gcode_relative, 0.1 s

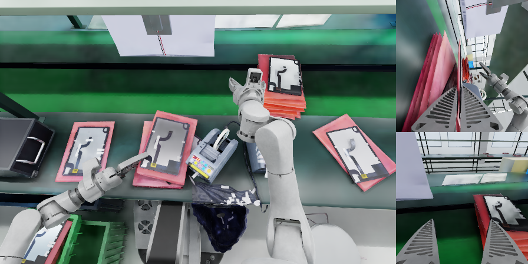R 628 -303 179, 85 -13 -50, -14 -99 0, 119. L 336 104 78, 63 -77 -13, -3 -19 98, 6. Camera 104 -138 770, 44 4 -90, 3 -100 -3

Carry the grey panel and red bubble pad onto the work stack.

T1 G91 G1 X0.0 Y0.0 Z0.0 A0.0 B0.0 C0.0 S119.7
T2 G91 G1 X0.0 Y0.0 Z0.0 A0.1 B0.2 C-0.1 S0.0
